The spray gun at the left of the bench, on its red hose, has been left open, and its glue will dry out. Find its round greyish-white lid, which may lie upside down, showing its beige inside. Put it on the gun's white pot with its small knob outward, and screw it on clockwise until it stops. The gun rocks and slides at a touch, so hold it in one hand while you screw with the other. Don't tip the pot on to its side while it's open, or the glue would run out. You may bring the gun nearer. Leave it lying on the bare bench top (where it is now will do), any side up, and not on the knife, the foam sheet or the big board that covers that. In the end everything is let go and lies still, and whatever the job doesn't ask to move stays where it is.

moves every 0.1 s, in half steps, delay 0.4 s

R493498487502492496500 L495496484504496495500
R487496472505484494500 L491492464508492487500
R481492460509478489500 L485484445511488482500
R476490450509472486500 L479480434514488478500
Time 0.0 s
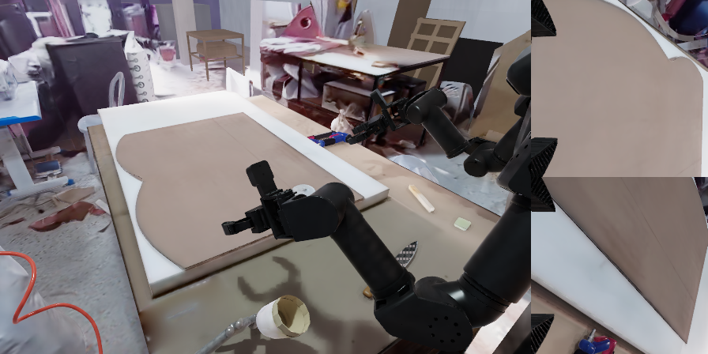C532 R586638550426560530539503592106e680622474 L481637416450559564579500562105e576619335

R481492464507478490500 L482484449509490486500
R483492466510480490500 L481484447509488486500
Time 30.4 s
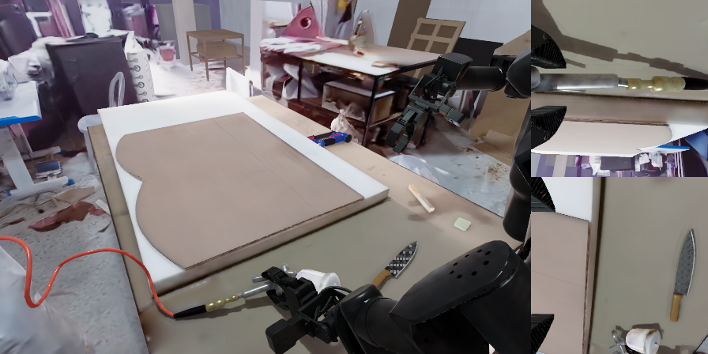C532 R600616473450583475443447437106e712564508 L501664385444543571473410534043e564568295

L541418448
L528400470
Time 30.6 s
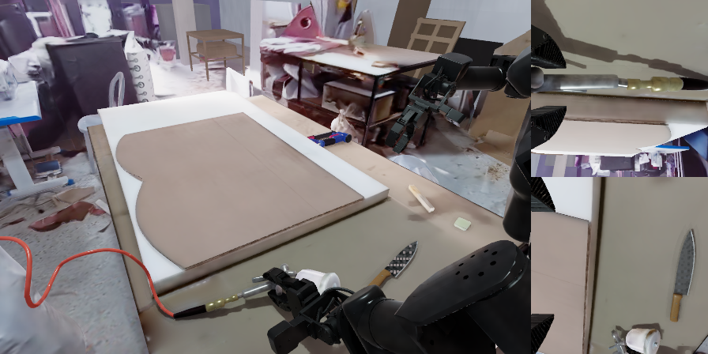C532 R600616473450583475443447437106e712564508 L502663382444543571473410534043e565566293

L515386484
L512384489
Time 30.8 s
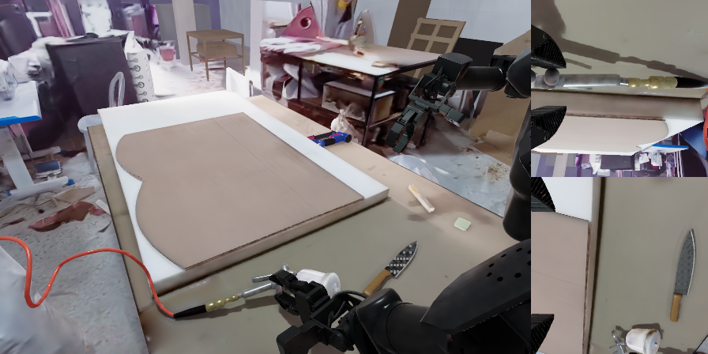C532 R600616473450583475443447437106e712564508 L506659378444544571473410534043e568562290

L505428496
L500474503
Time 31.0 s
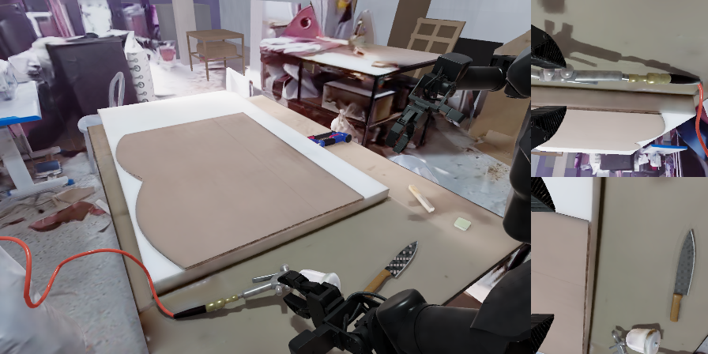C532 R600616473450583475443447437106e712564508 L511650371444545570472411534043e576552284

L502498503
hold
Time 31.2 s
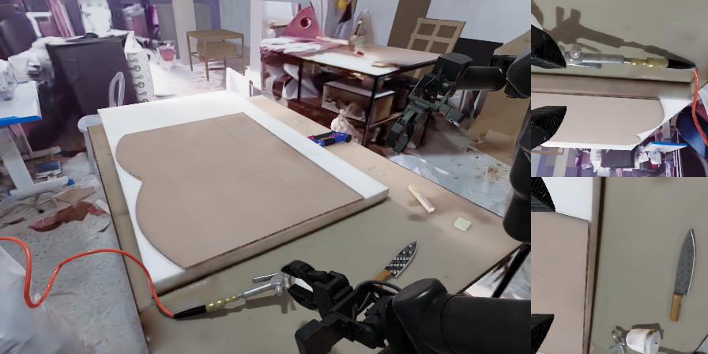C532 R600616473450583475443447437106e712564508 L513638369445545570472411534043e583545281

hold
hold
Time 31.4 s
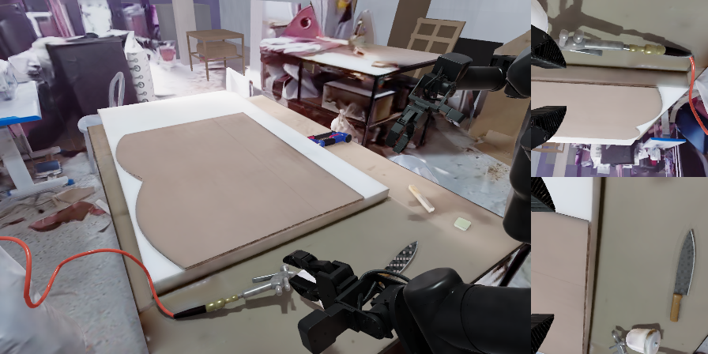C532 R600616473450583475443447437106e712564508 L513632368444544570472410534043e587541280

hold
hold
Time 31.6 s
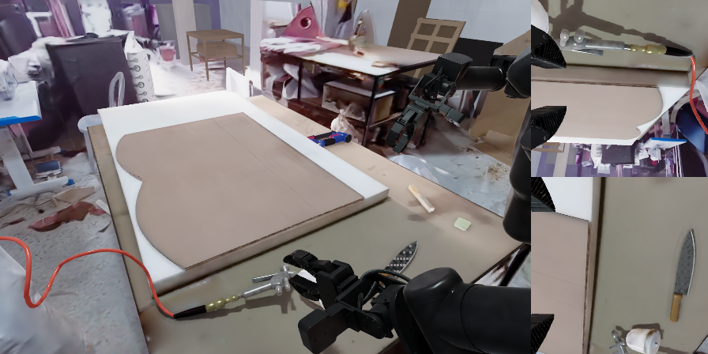C532 R600616473450583475443447437106e712564508 L513632368444544571472410534043e587541280

hold
hold
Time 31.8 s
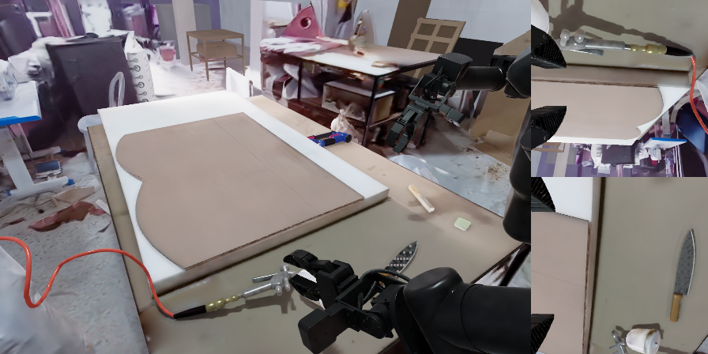C532 R600616473450583475443447437106e712564508 L513632369444544571472410534043e587541280

hold
hold
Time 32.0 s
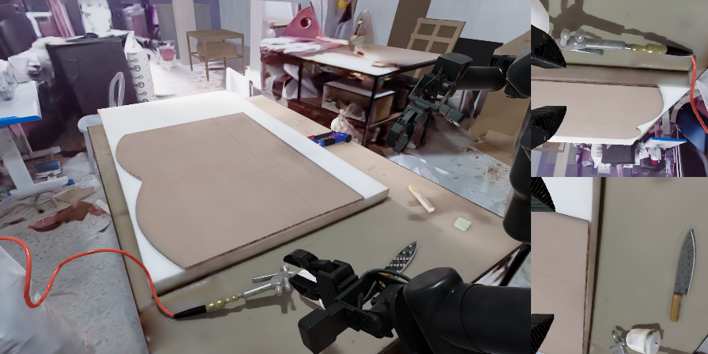C532 R600616473450583475443447437106e712564508 L513632369444544571472410534043e587541280

hold
hold
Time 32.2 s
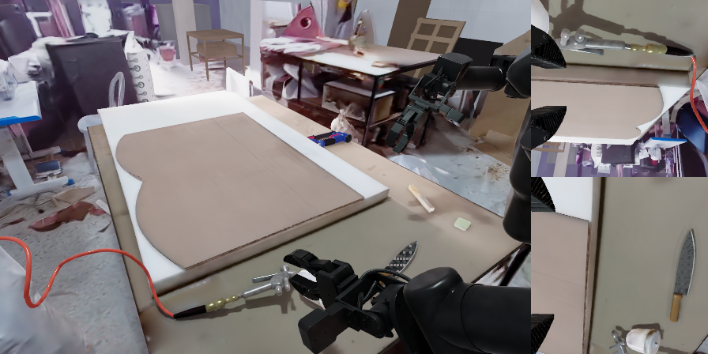C532 R600616473450583475443447437106e712564508 L513632369444544571472410534043e587541280

hold
hold
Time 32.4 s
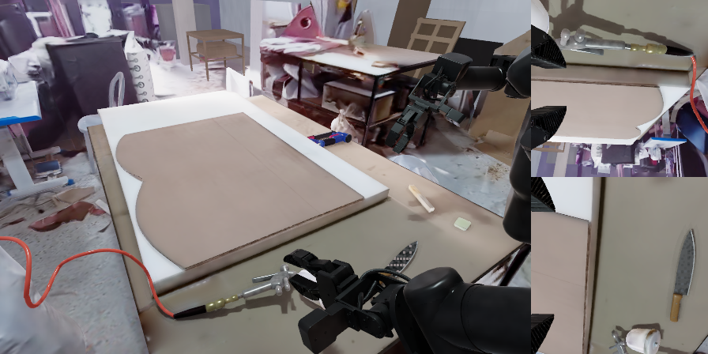C532 R600616473450583475443447437106e712564508 L513632369444544571472410534043e587541280

done
